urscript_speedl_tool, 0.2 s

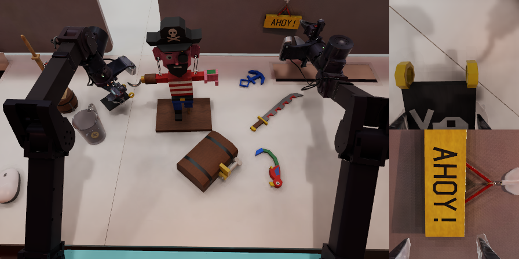R 340 523 720, -24 1 97, -2 -100 1, 54. L -261 632 543, 13 98 11, 66 0 -75, 55. Camera 690, -1 84 54, 100 1 0

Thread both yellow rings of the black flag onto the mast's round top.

speedl(in_tool([0.000, 0.000, 0.000, 0.00, 0.00, 0.00]), a=5) # right
rq_move(96) # right
speedl(in_tool([-0.002, -0.005, 0.041, 0.03, 0.02, 0.00]), a=5) # left
rq_move(213) # left
